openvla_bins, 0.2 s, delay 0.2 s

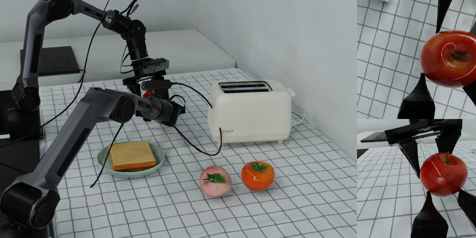R -65 -26 1585, -17 -4 98, 98 -7 17, 47. L -91 -64 1647, 22 96 15, -85 27 -46, 60. Camera 679, 0 -92 -40

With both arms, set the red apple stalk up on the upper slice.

128 128 128 128 128 128 121 129 128 128 128 128 128 154
